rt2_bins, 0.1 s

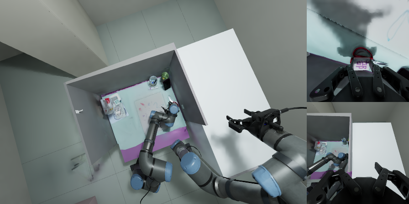R 368 -485 724, 48 -2 -88, -1 -100 2, 87. L 510 -326 40, 7 -19 -98, 92 38 0, 53. Camera 516 -109 1331, 9 -2 -100, -35 -93 -1

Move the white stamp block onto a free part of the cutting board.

0 128 128 128 128 128 128 0 130 136 132 128 128 120 220
